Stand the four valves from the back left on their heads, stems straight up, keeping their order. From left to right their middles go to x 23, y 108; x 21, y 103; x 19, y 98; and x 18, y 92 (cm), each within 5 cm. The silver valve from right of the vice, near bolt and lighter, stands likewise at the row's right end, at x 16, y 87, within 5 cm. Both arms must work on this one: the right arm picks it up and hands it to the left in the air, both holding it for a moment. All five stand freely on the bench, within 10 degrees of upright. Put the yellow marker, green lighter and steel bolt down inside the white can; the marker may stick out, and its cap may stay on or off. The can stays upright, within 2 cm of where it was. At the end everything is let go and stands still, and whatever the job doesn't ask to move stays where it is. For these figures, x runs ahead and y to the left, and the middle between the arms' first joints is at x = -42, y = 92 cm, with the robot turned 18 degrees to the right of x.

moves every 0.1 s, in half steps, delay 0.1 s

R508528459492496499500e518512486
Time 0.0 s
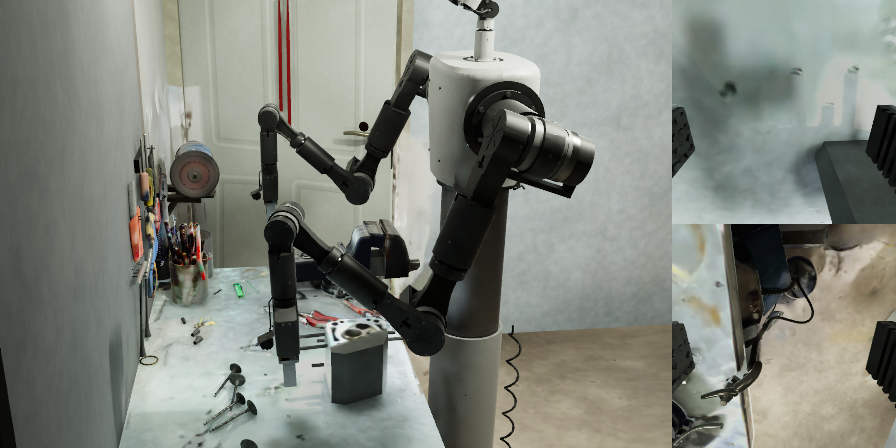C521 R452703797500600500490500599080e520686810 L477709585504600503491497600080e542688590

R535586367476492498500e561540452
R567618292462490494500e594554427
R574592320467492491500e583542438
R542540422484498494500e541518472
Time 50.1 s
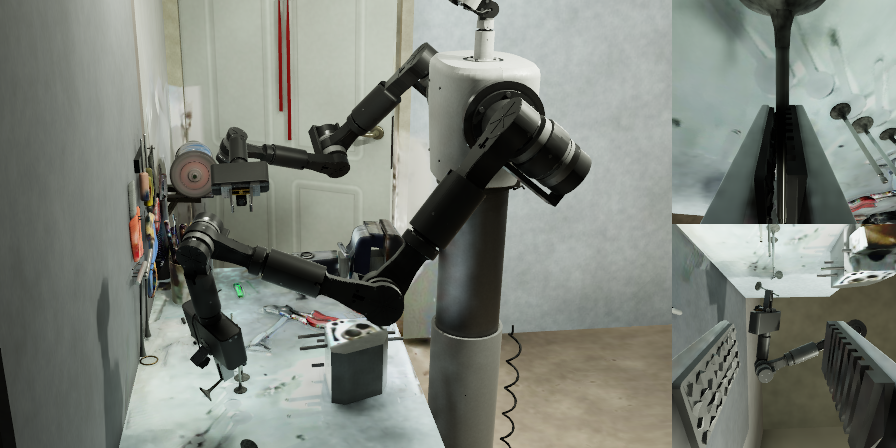C521 R442666710513539409599498513038e500666821 L447708583512595528437486576004e520665573

L513522531531466489496e517522512
L516528542546454482496e524530517
L515526552558444480496e530536521
L513518552563438474496e536540526
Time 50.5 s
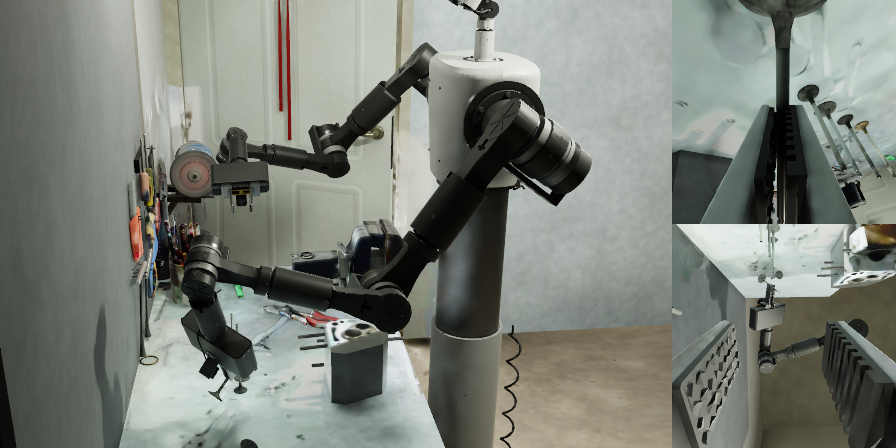C521 R442666710513539409599498513038e500666821 L449712592506580560414474544004e524669576

L509512547567438471496e537540530
L504504537569440469496e535538532
L502498522565446470496e533532529
L499496510557456476496e529528527
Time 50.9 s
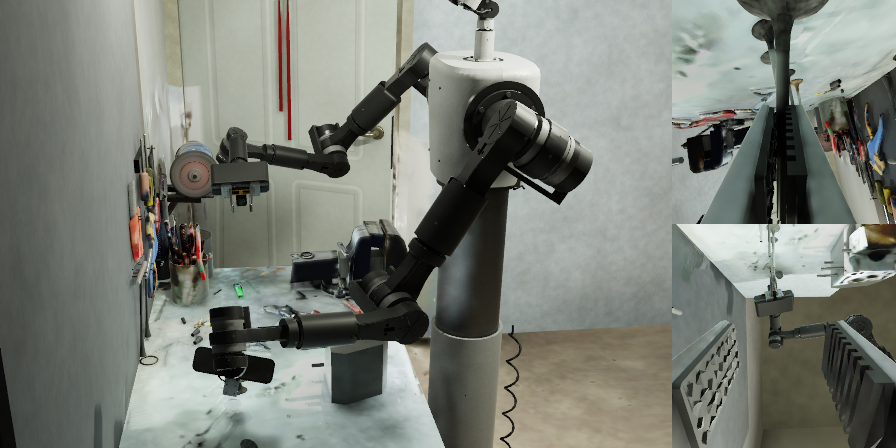C521 R442666710513539409599498513038e500666821 L450712600485542590401486490004e531677581

L500496502544468480496e522520520
L500496498525480486496e515512514
L500502498509492495496e507506507
hold
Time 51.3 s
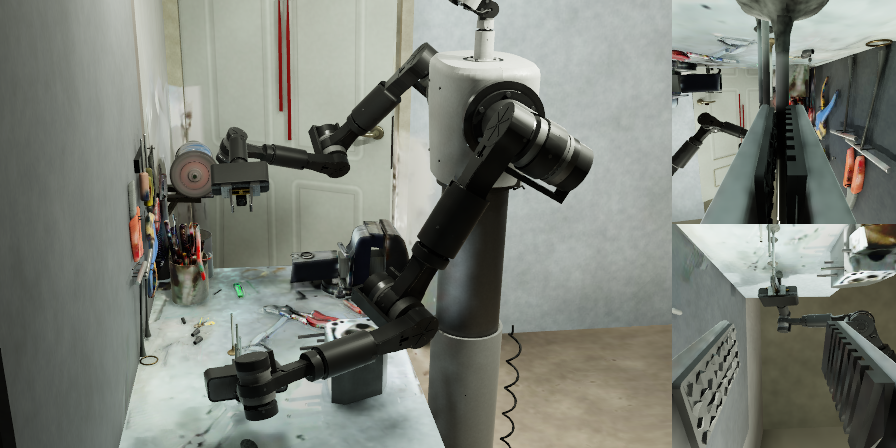C521 R442666710513539409599498513038e500666821 L449712600474524593404500473004e534680584

hold
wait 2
L502510500
L500518500
L500522500
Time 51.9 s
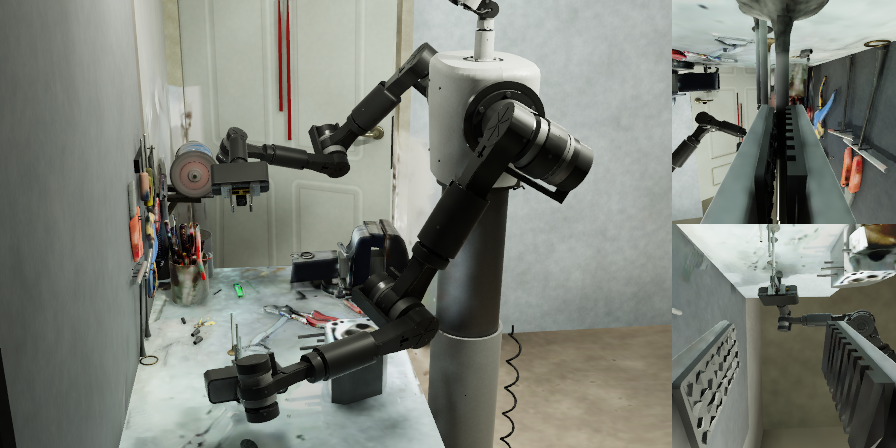C521 R442666710513539409599498513038e500666821 L449714601474523594404500473004e535680584

L502522500
L502522500
L500522500
L500522498
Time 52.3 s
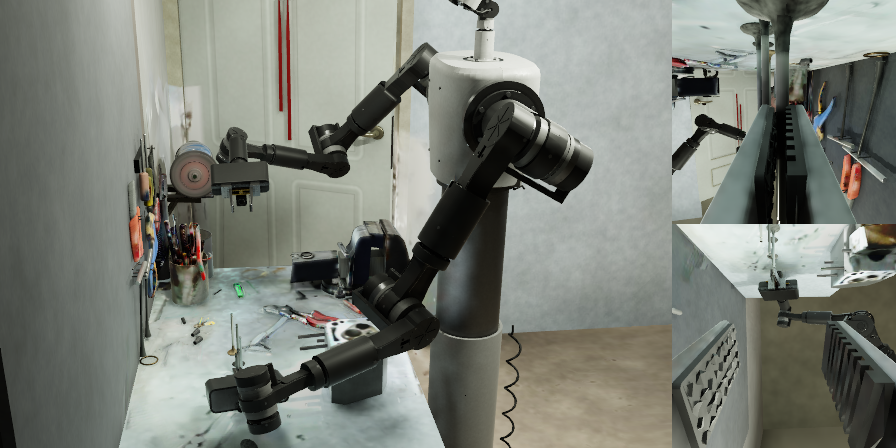C521 R442666710513539409599498513038e500666821 L450719600473523594404501472004e535680583

L500522498
L500514500
L500508500
L500502500500500500516
